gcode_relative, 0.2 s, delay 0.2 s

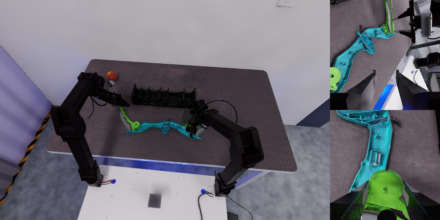R 329 -147 75, 31 34 -89, 95 -18 26, 45. L 333 184 216, -5 -85 -52, -45 -45 77, 29. Camera -180 -47 941, 57 4 -82, 7 -100 0

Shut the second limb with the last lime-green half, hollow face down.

T1 G91 G1 X2.2 Y-3.9 Z-6.2 A-3.8 B4.1 C-1.3 S32.1
T2 G91 G1 X-1.1 Y3.0 Z0.5 A1.7 B-0.1 C0.4 S29.6
